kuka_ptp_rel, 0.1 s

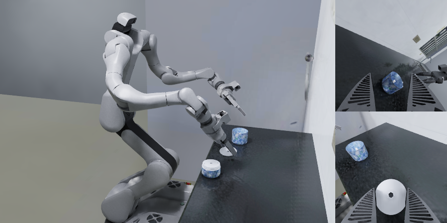R joints -42 -54 -28 -95 28 -52 45, 460 -219 87, 38 49 -79, 73 -68 -7, 78. L joints 62 25 -17 -86 -27 59 -58, 460 218 143, 59 -74 -31, -42 -61 67, 100. Base. Camera 659 -1848 874, -28 90 -34, 95 30 0

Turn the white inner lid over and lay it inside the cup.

R: PTP_REL {A1 -1.87, A2 -0.02, A3 2.44, A4 0.93, A5 2.35, A6 2.56, A7 0.97}
R: GRIP(73.3)
L: GRIP(101.9)
